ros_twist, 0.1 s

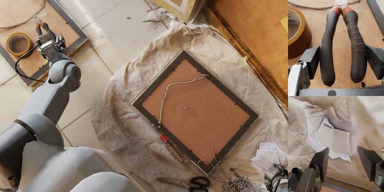R 426 -322 65, 30 14 -94, -94 -12 -32, 45. L 211 637 76, 20 74 -64, 97 -25 1, 62. Camera 137 47 1329, 13 13 -98, 69 -72 0

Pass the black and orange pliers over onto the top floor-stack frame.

right_twist: {linear: {x: 0.000, y: 0.000, z: 0.000}, angular: {x: 0.00, y: 0.00, z: 0.00}}
right_gripper: {position: 0.046}
left_twist: {linear: {x: -0.014, y: 0.010, z: -0.088}, angular: {x: 0.00, y: 0.03, z: 0.00}}
left_gripper: {position: 0.021}
